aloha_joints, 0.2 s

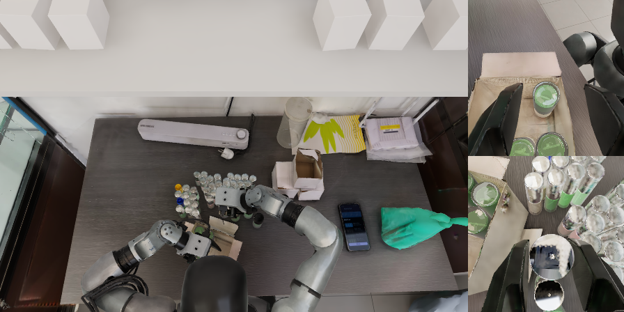R joints -106 -52 95 2 72 21 36, 298 11 131, 5 66 -75, 100 -7 0, 29. L joints -50 73 -43 -32 -44 23 -65, 148 34 131, -36 -74 -57, -91 40 6, 51. Camera 53 -16 1038, 42 -1 -91, 0 -100 1
[-0.867, 1.267, -0.743, -0.564, -0.766, 0.395, -1.128, 0.62, -1.851, -0.907, 1.654, 0.040, 1.259, 0.362, 0.622, 0.35]

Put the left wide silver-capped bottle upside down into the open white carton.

[-0.815, 1.353, -0.659, -0.507, -0.925, 0.351, -1.170, 0.64, -1.978, -0.981, 1.600, -0.045, 1.402, 0.506, 0.569, 0.00]
